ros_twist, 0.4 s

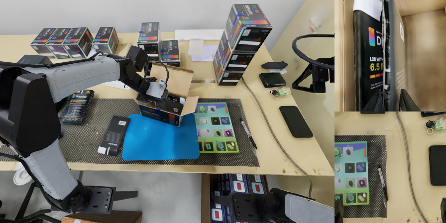R 274 -354 303, 45 0 -89, 1 -100 0, 98. L 386 62 82, 8 -55 -83, -91 31 -29, 19. Camera 35 -4 563, 51 5 -86, 4 -100 -3

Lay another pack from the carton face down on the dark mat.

right_twist: {linear: {x: 0.000, y: 0.000, z: 0.000}, angular: {x: 0.00, y: 0.00, z: 0.00}}
right_gripper: {position: 0.098}
left_twist: {linear: {x: -0.017, y: 0.006, z: -0.001}, angular: {x: 0.00, y: 0.00, z: 0.00}}
left_gripper: {position: 0.019}
